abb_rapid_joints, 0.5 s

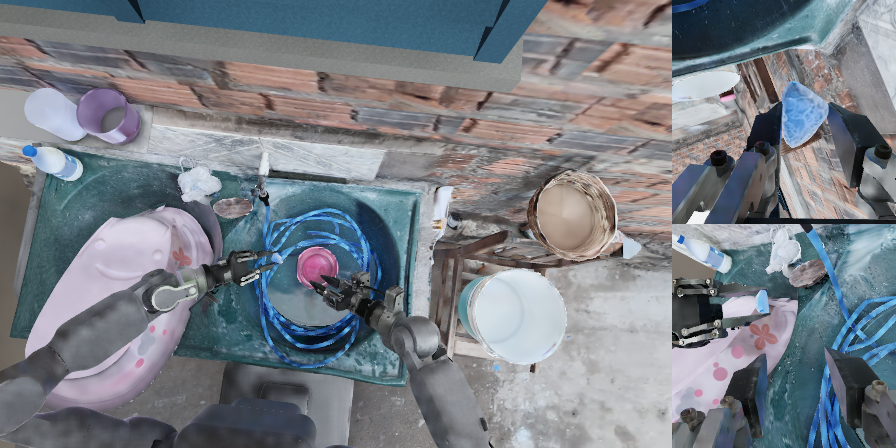R joints -68 -33 30 120 142 -27 -23, 427 -109 242, 34 80 -50, 45 -60 -66, 41. L joints 92 57 -44 -119 94 25 -10, 473 18 209, 39 -80 -45, 90 23 38, 29. Camera 418 -153 1349, 14 1 -99, 12 -99 0
T_ROB_R: MoveAbsJ [-67.8,-33.1,30.3,119.5,142.2,-26.6,-23.0], vmax, fine, tool0;
T_ROB_R: g_MoveTo 40.9;
T_ROB_L: MoveAbsJ [91.6,57.0,-44.0,-119.1,94.0,25.2,-10.1], vmax, fine, tool0;
T_ROB_L: g_MoveTo 28.7;

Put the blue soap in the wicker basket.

T_ROB_R: MoveAbsJ [-67.8,-36.5,28.5,119.6,143.1,-24.4,-25.9], vmax, fine, tool0;
T_ROB_R: g_MoveTo 39.6;
T_ROB_L: MoveAbsJ [98.7,55.3,-52.6,-119.8,101.6,24.5,-3.8], vmax, fine, tool0;
T_ROB_L: g_MoveTo 0.4;
